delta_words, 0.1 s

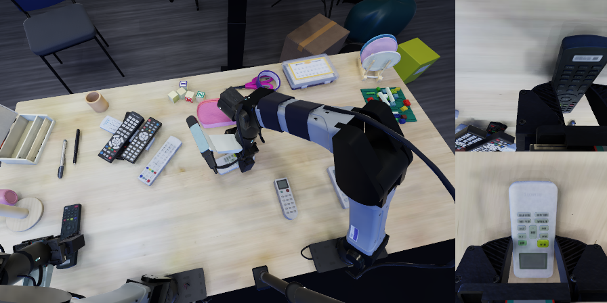R 25 642 265, -19 98 -12, -45 2 89, 54. L -446 644 23, -7 93 37, -98 1 -20, 45. Camera 661, 0 91 41, 100 0 0

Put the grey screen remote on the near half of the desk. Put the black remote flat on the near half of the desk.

R right 1 up 4 tipaway 0 close 41 L right 0 close 45
